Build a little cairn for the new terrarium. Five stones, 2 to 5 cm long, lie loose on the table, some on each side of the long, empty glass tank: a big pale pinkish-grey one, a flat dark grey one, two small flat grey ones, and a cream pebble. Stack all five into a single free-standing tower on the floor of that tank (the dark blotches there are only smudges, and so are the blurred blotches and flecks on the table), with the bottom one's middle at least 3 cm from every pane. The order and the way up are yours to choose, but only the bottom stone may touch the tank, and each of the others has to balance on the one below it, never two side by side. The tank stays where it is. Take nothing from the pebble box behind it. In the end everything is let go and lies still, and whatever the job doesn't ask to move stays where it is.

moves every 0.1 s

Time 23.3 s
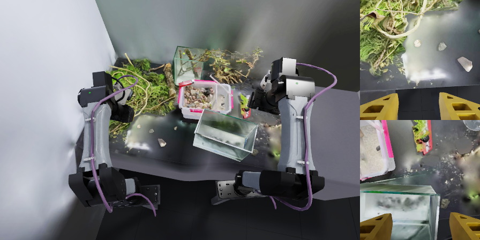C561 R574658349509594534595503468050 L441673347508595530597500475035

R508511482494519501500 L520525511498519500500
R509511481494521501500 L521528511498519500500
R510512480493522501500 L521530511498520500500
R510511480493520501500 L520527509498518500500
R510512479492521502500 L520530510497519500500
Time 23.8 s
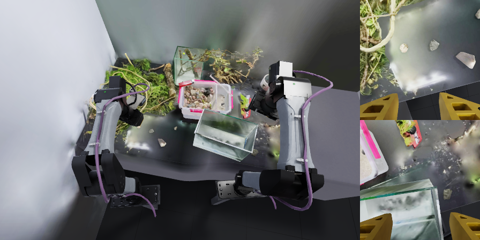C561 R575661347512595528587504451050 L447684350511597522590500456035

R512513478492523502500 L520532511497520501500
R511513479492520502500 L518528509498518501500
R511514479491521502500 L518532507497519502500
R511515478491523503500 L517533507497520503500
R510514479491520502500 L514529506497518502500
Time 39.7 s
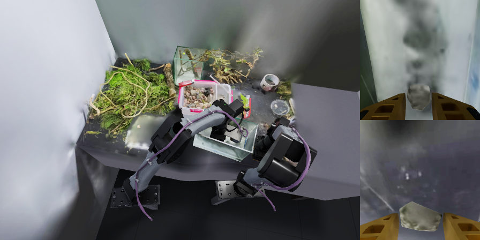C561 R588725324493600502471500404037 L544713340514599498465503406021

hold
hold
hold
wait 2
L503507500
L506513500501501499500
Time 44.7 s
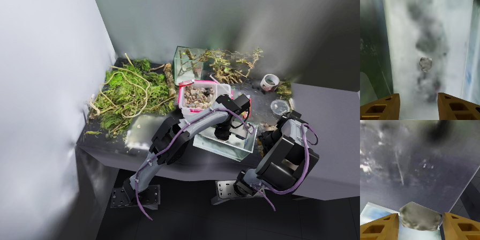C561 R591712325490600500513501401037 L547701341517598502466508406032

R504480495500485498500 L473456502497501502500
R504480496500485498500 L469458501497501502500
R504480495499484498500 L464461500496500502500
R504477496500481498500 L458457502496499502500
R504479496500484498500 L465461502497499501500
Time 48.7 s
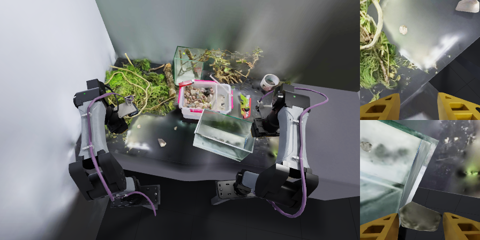C561 R578680329502600502600498506037 L435682341514598516558505419032

R481492503501472497500 L509497487497504494500
R481493503500472497500 L511496488497504493500
R481495503499471497500 L510495490498503494500
R482497504498471497500 L510495490498503494500
R482500505497471497500 L509495490498502495500
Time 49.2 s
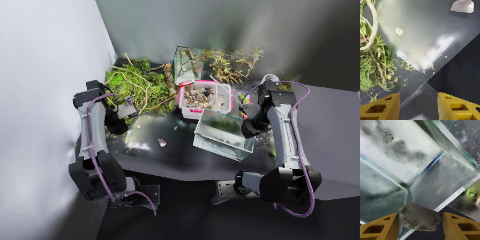C561 R569680331502600501592498540037 L437682340517598514556503417032

R483502505496472498500 L507496492498502496500
R484504506496472498500 L504497495498501497500
R485505506496472498500 L501498498
R486508507497471498500 L499498500
R487510508498471498500 L497498502
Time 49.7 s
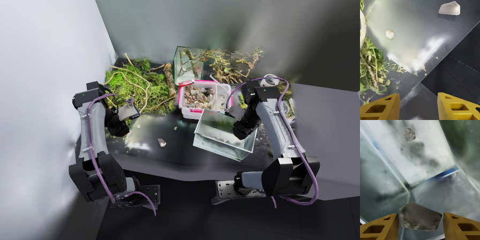C561 R561684333503600494573502568037 L439681338520597512554499416032

R489514509500470498500 L497498503
R489518509501470499500 L497499503
R489526509501470499500 L498501502
R487531511502469499500 L499502501
R488535512502476499500 L499502501
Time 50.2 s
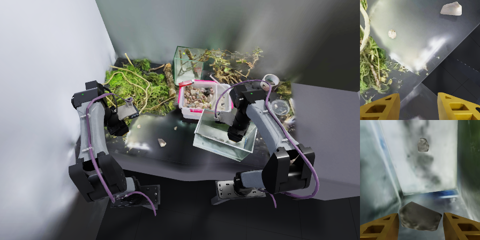C561 R556693334505600493547504588037 L438680338520597513555500416032

R489533513503484499500 L499502501
R492529514504491500500 L499502501
R493524513504494500500 L499502501
R495517511504495500500 L499502501
R496514509504496500500
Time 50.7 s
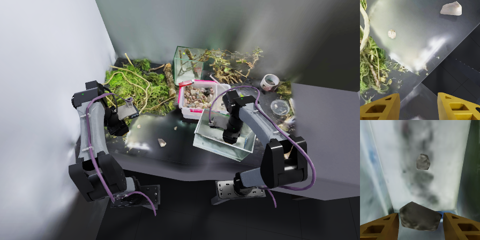C561 R553703337506600495539503592037 L438680338520597512555499416032

R496512507503496499500
R497512505502496499500
R497512505501497499500
R498511504
R498511504
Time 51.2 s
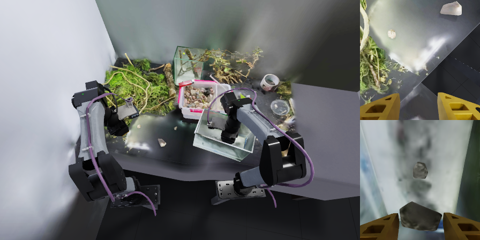C561 R552707338506600495538502593037 L438680338520597512555499416032

R498510503
R499507503
R500504502
R500503502
R500502501
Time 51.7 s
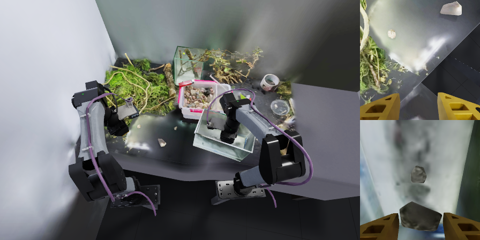C561 R552708338506600496538502593037 L438680338520597512555499416032

R500502500
R500502500
hold
hold
hold
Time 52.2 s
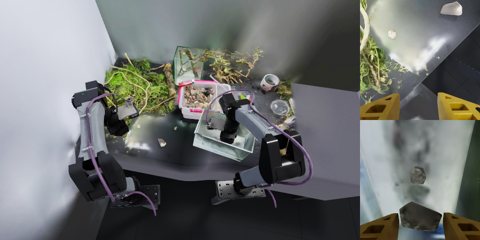C561 R552709339507600496537501593037 L438680338520597512555499416032

hold
hold
R498506500
R496512500
R496512501
R496511502
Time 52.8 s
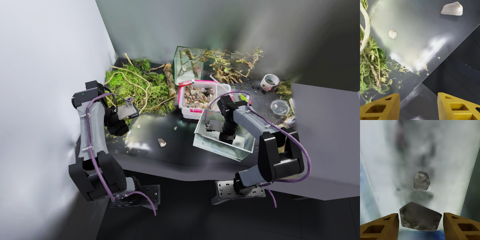C561 R551712338507600495535502594037 L438680338520597513555499416032

R496508504
R496508503
R496508503
R496508503
R496508503
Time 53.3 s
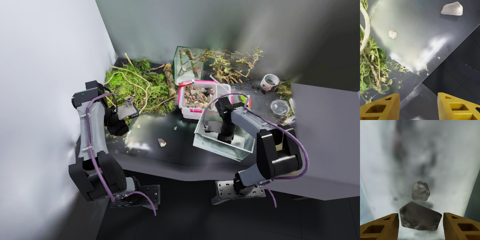C561 R550716338507600496534502594037 L438680338520597513555499416032

R497506502
R498503502502503500500
R499501502502503500500
R499500502501503500500
R500499502501503500500
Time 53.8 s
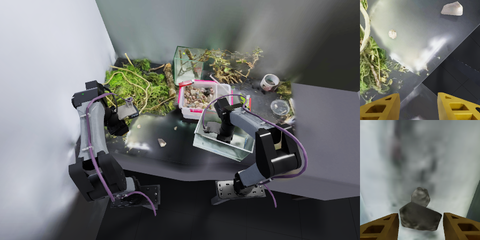C561 R549717339507600496533501594037 L438680338520597513555499416032

R500499501501503500500
hold
R499501501
R497503501
R497505501
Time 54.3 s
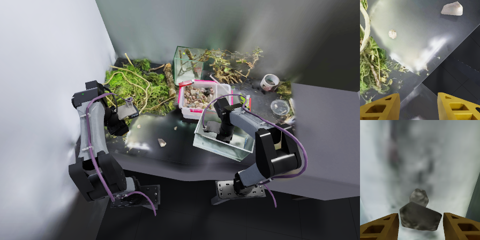C561 R549717339507600497536500593037 L438680338520597513555499416032

R497506500
R498506500
R498506500
R499505499
R500504499
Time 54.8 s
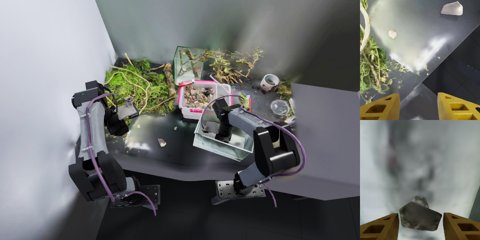C561 R548719339507600498536500593037 L438681338520597512555499416032

R500503499
R500503499
R500502499
R500502499
hold
hold
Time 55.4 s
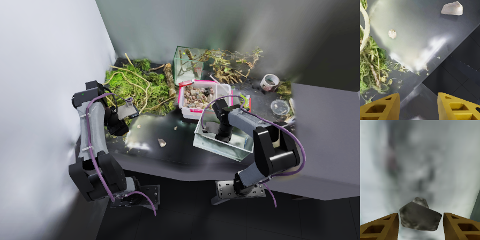C561 R548719340507600498536500593037 L438681338520597512555499416032

R500501499499500500514
R500501499499500500509
hold
hold
hold
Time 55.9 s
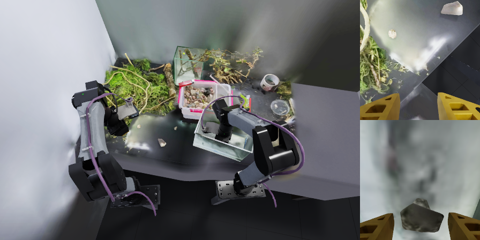C561 R548720339507600497536500593046 L438681338520597512555499416032

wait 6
R500491500
R501483500
R501473500
R502463501
R503459500
R505459496
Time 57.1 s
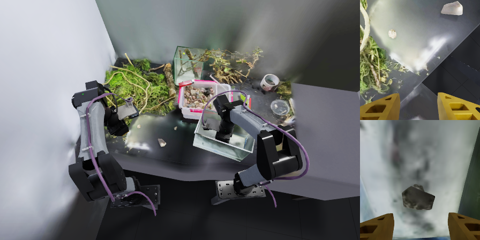C561 R548711340507600498536499593046 L438681338520597512555499416032

R506461493
R507461492
R507459493
R507457493
R500451495
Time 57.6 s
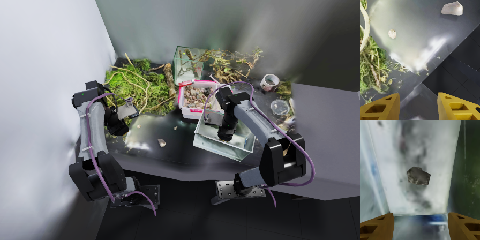C561 R548700340507600498536499593046 L438681338520597512555499416032

R494445496
R482451499498498500514
R473463499497498500514
R469475499494498500508
R480486498494501500500
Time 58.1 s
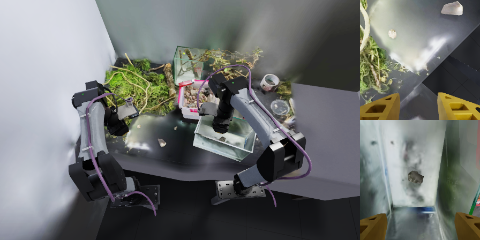C561 R539682344506600502531497595060 L438681338520597512555499416032

R476488501495498504500
R470489502496495508500
R462488506496492511500
R457491508496489514500
R455492509495487515500
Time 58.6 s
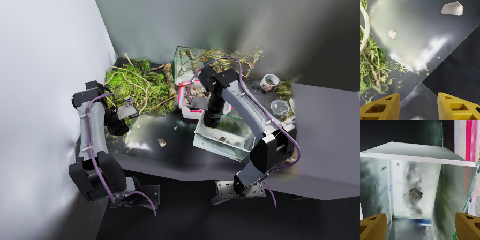C561 R528679348497600500525500597060 L438681338520597512555499416032

R459494507495487514500
R457497506495485515500
R454500505495484516500
R456500506496485516500
R454506504497484517500
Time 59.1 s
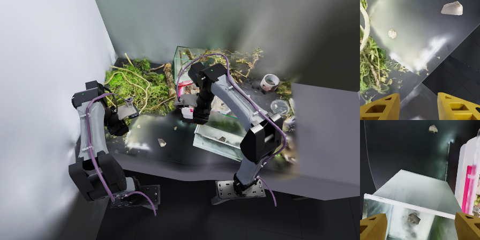C561 R514680351484599493510508599060 L438681338520597512555499416032

R452510503497484518500
R454510503498485518500
R454516500497485518500
R454519497496484519500
R459520495496485518500
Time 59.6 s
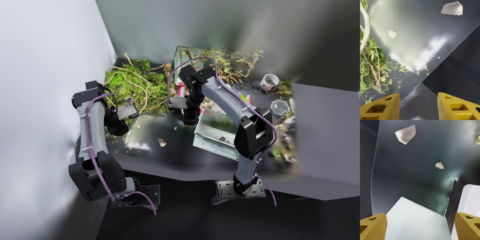C561 R500685351471595487492512599060 L438681338520597512555499416032

R459525491494484518500
R459528490494484518500
R462525490494485518500
R462527489494485518500
R462528488493484519500
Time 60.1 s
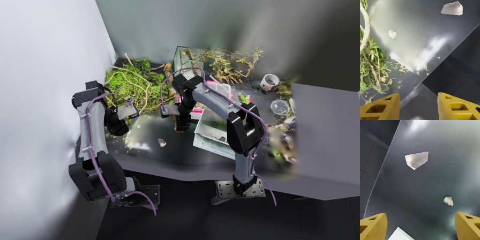C561 R489696347460588475475516596060 L438681338520597512555499416032

R465525489493485518500
R467527488493486516500
R470525488494488515500
R473523489495490514500
R477521489495491512500
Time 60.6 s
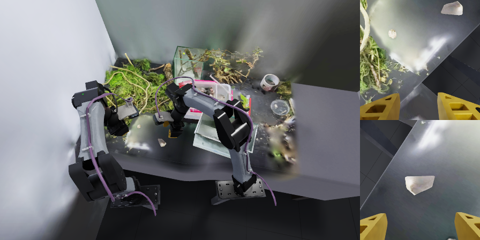C561 R480706344455581464461518590060 L438681338520597512555499416032

R482514493496493510500
R486512494497495509500
R488511494497496508500
R489512493497497507500
R489512493497497506500
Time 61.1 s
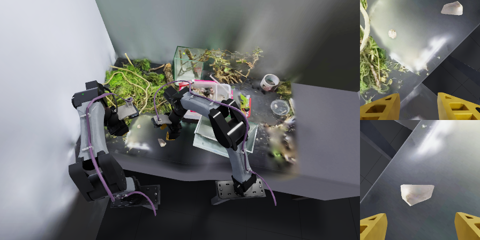C561 R477711343452579462457517589060 L438681338520597512555499416032

R490512493497497505500
R490512494497498505500
R491512494496498505500
R492511494496498505500
R493508495496499504500
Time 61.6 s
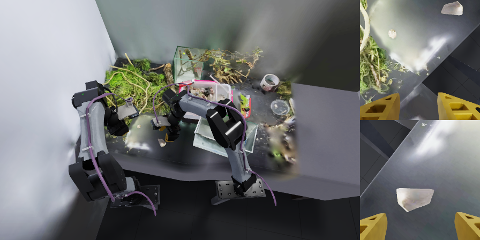C561 R475714342452579462456516588060 L438681338520597512555499416032

R494505494496499504500
R494504494496499504500
R495504494496499504500
R495503495496499504500
R496503496496499503500
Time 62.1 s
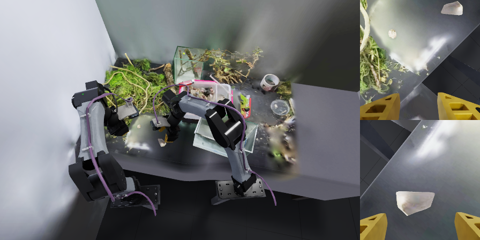C561 R475715342450577461455516588060 L438681338520597512555499416032

R497502497497499502500
R498500498
hold
hold
hold
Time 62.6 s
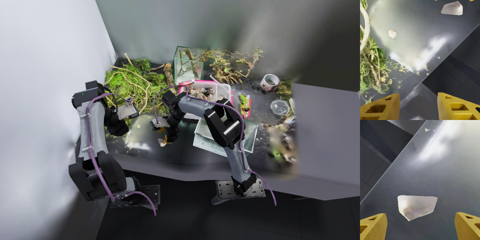C561 R474715341450576458455518587060 L438681338520597512555499416032

hold
hold
hold
hold
hold
R499505497501500501500
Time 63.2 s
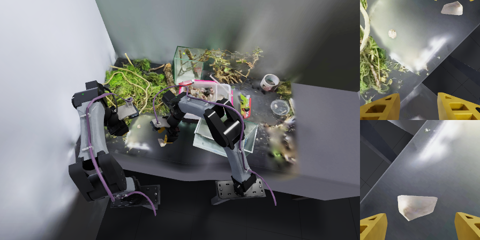C561 R474715341450576458454518587060 L438681338520597512555499416032

R498509494
R499510493
R498510493501500500500
R496508496
R496508496
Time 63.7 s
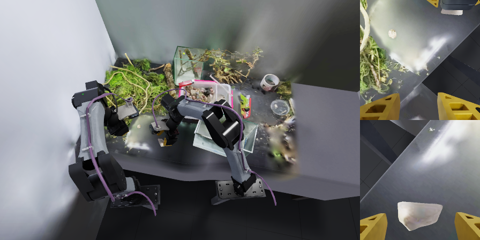C561 R473718339449576458452515586060 L438681338520597512555499416032

R497510496
R499509497
R499510497499502498500
R499511497499503498500
R499513496498503498500
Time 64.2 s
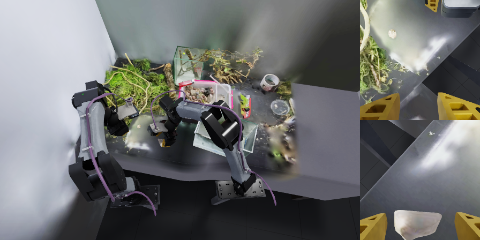C561 R470719338448575459451513586060 L438681338520597512555499416032

R501512496498503497500
R502509498498503497500
R503507498498503497500
R503507499498503497500
R503507499498503497495
R503507498498503497495
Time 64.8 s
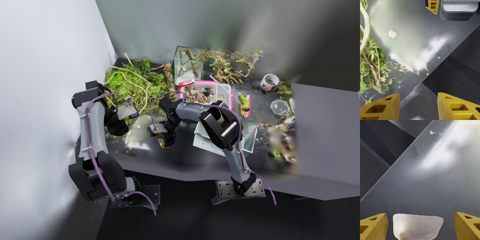C561 R470721337448575459451513586057 L438681338520597512555499416032

R503506499498503497494
R502505499499502498494
R501502500500501499494
R501501501500500500494
R500500501500500500494
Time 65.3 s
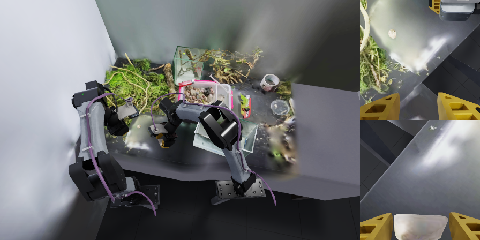C561 R471722337449575459453516587048 L438681338520597512555499416032

R500500501500500500494
R500500501500500500495
R500500501500500500495
R500500501500500500507
hold
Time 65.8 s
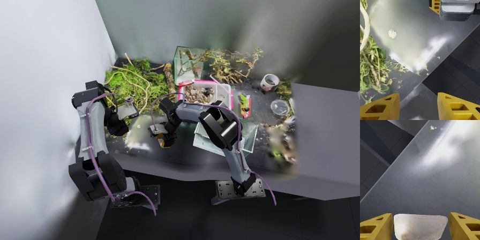C561 R471722337449575459453516587048 L438681338520597512555499416032

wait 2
R502486502501501499500
R503471503502503498500
R510459507504506496500
R516447511506509495500
R519437515508511495500
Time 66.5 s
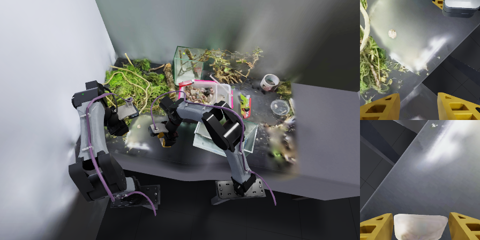C561 R473717337452579461458518589048 L438681338520597512555499416032

R524437518508512495500
R530443521507513494500
R534449520506513493500
R528459514505510494500
R527458514506509494500
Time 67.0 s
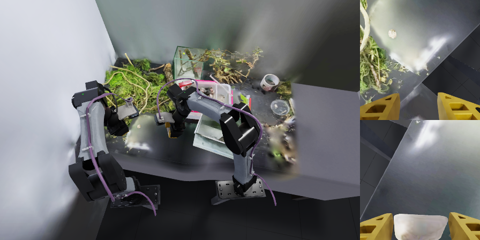C561 R482703343454584472471515595048 L438681338520597512555499416032

R529455514506510494500
R534450517507511494500
R529455514507510495500
R531455512507510495500 L506502503500503501500
R533457510506510494500 L512505506500506501500
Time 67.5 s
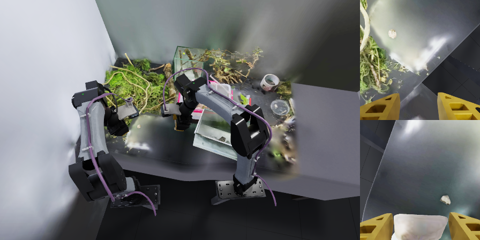C561 R492693349458589481483513598048 L438681338520597512554499416032

R539454512506511493500 L517508509500509501500
R533459510506509494500 L515507508500508501500
R537461504506509494500 L517509511500509502500
R542465498505510493500 L520510513500511502500
R549464497505511492500 L526513516500514502500
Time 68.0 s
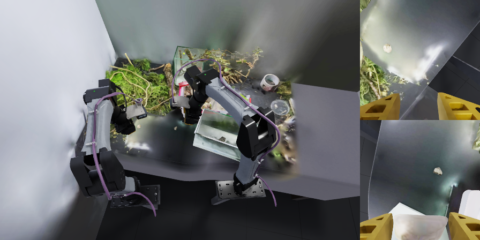C561 R504685353464592488496511599048 L446684341521597508543498410032

R540468497506509494500 L519511512500511502500
R541475491505509493500 L518510513501511502500
R543481486505509492500 L520510514502512502500
R552485482504511491500 L526512516501515503500
R543487484503510492500 L520510513502512502500
